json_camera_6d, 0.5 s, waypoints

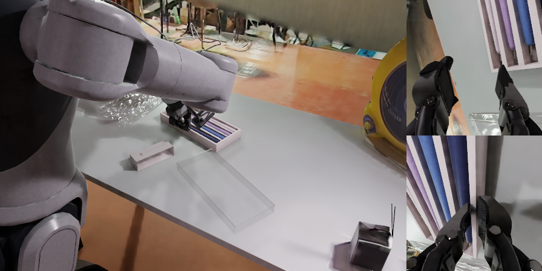R -59 -30 1140, 24 63 74, -66 67 -35, 8. L -105 -180 1210, 81 54 23, -58 80 15, 45. Camera 665, 0 -82 -57
{"right": {"position": [-0.059, -0.030, 1.140], "rotation": [0.714, 0.405, -0.572, -0.659, 0.665, -0.351], "gripper": 0.008}, "left": {"position": [-0.105, -0.180, 1.210], "rotation": [0.106, 0.254, -0.961, -0.581, 0.801, 0.147], "gripper": 0.045}}

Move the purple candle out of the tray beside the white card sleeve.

{"right": {"position": [-0.058, -0.029, 1.139], "rotation": [0.714, 0.399, -0.576, -0.659, 0.662, -0.358], "gripper": 0.020}, "left": {"position": [-0.106, -0.179, 1.210], "rotation": [0.107, 0.252, -0.962, -0.581, 0.801, 0.145], "gripper": 0.044}}
